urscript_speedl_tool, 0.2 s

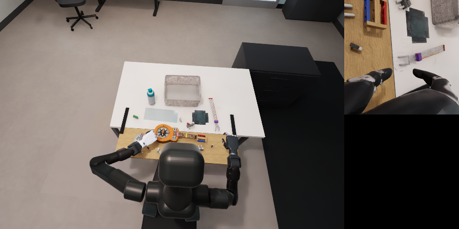R 392 1111 483, -28 72 64, 12 -63 76, 28, tips -17 93 167, -16 146 178, -33 104 137, -39 104 115, -53 104 115. L -129 1199 510, 4 94 34, 93 -16 32, 26, tips 42 108 148, 41 161 145, 50 116 106, 63 116 91, 86 113 82. Camera 1286, 2 86 52, 100 -2 0

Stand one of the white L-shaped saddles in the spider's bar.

speedl(in_tool([0.000, 0.000, 0.000, 0.00, 0.00, 0.00]), a=5) # right
rq_move(129) # right
set_thumb([0.000, 0.000, 0.000]) # right
set_index([0.000, 0.000, 0.000]) # right
set_middle([0.000, 0.000, 0.000]) # right
set_ring([0.000, 0.000, 0.000]) # right
set_little([0.000, 0.000, 0.000]) # right
speedl(in_tool([-0.030, -0.059, -0.005, 0.04, -0.15, -0.62]), a=5) # left
rq_move(157) # left
set_thumb([0.000, 0.000, 0.000]) # left
set_index([0.000, 0.000, 0.000]) # left
set_middle([0.000, 0.000, 0.000]) # left
set_ring([0.000, 0.000, 0.000]) # left
set_little([0.000, 0.000, 0.000]) # left
